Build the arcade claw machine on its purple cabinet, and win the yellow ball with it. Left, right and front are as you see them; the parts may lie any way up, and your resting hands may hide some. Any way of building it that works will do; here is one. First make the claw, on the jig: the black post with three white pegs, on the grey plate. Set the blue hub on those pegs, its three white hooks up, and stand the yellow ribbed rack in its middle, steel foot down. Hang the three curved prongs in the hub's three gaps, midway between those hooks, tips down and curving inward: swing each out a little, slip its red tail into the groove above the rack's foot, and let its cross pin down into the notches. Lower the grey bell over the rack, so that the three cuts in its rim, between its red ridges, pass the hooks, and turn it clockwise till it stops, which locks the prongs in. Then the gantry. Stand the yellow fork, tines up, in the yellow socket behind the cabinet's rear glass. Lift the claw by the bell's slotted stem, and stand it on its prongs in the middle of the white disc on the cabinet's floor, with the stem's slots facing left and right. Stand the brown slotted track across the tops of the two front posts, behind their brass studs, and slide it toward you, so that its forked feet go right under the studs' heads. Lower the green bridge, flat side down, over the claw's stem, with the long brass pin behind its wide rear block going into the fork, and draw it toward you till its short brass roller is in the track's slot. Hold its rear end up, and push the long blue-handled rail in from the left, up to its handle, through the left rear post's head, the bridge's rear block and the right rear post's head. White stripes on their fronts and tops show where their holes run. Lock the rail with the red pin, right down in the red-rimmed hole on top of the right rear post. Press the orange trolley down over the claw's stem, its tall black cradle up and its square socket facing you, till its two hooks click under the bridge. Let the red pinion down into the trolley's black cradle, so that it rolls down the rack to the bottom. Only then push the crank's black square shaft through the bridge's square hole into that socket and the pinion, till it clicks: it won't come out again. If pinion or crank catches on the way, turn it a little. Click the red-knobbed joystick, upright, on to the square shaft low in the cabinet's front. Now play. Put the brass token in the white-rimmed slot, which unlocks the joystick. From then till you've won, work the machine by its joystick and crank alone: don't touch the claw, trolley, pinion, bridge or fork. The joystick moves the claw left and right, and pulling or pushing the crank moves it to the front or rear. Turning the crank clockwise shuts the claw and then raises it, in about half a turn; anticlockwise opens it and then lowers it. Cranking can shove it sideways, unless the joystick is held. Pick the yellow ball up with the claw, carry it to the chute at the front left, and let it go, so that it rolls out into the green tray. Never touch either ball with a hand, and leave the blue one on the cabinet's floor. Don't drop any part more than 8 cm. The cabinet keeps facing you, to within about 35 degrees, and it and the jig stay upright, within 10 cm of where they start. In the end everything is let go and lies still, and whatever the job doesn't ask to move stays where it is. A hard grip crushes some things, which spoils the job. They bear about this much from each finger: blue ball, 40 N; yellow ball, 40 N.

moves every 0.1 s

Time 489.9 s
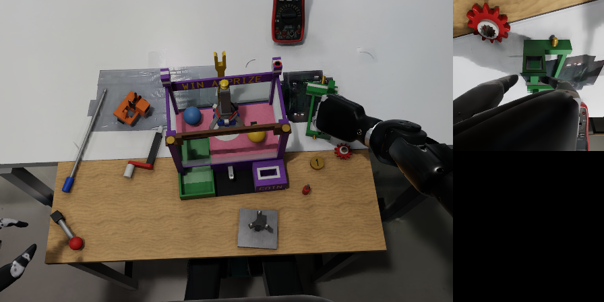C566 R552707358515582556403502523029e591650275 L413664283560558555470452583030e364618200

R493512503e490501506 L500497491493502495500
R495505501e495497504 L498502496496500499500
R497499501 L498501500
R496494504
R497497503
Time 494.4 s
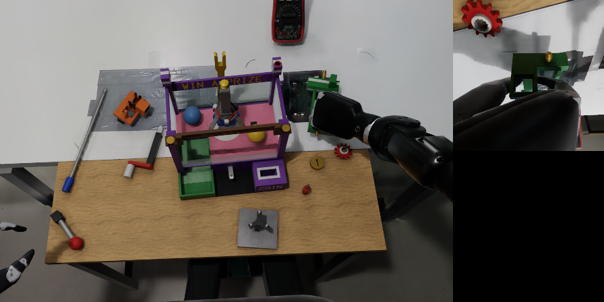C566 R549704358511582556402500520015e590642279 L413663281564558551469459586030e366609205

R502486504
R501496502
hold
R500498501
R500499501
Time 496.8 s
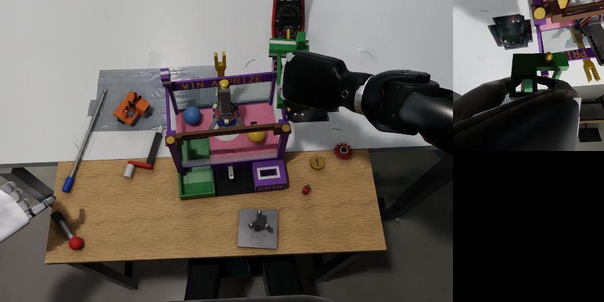C566 R523653346500582558400496505015e590605278 L409685304537568563578440519031e367648220

R436489503500490497490 L499508520512512522500
R437490501500490497490 L499508520512512524500
R447494499501491497490e457484515 L499509521512512526500
R457499498501493498490e462484510 L500511521513513528500e505485527
R475508498502496498490 L501510521513513528500e505482526
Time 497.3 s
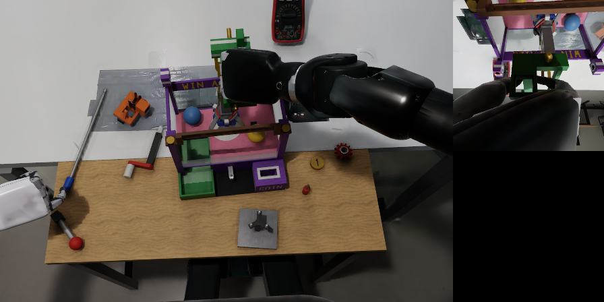C566 R502652346497582557400501494015e573601285 L407691312521570569597477495031e369645232

R487514499 L501510520512512530500
R495513498 L501508518511510526500
R499509498e494495500 L503506514509509522500
R499504499e494493500 L503503508505505512500e503490510
R496499499 L504499503502502503500e501492506
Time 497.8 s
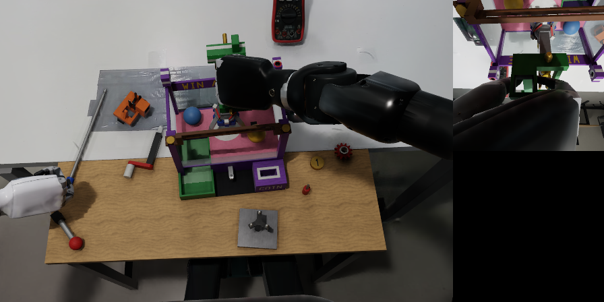C566 R500655346498581558400502493015e570600286 L407696319504564577596519480031e371640240

R495497499
R497499498
R498501499
hold
hold
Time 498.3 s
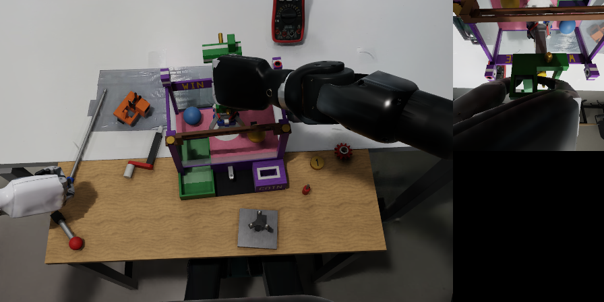C566 R498655346497581558400501492015e569600286 L407696319504564577596520479031e371639240

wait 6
R499503500
R498506500501499501490
R498509500
R500510500e496499501
R500509500e494496500
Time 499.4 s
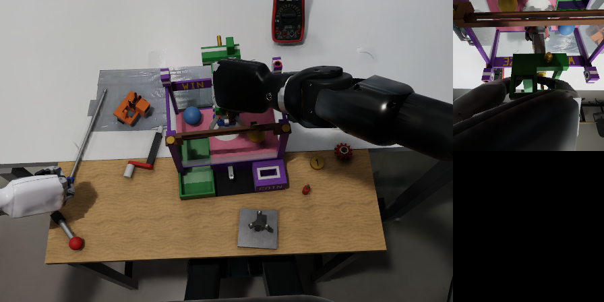C566 R498658346495581559400501491015e569601287 L407696319504564577596520479031e371639240

R500507499
R498503500
R499505500
R499504500
R499502499
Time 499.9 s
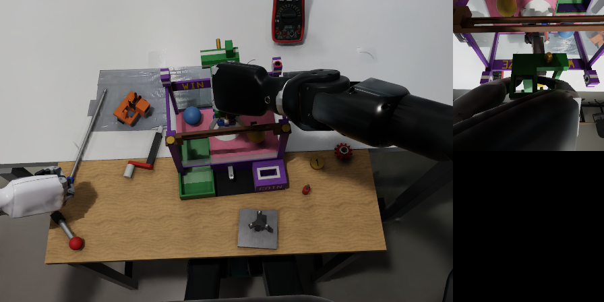C566 R497659346495580559400501491015e568601287 L407696319504564577596520479031e371639240

hold
hold
hold
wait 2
R502502500
R503503500
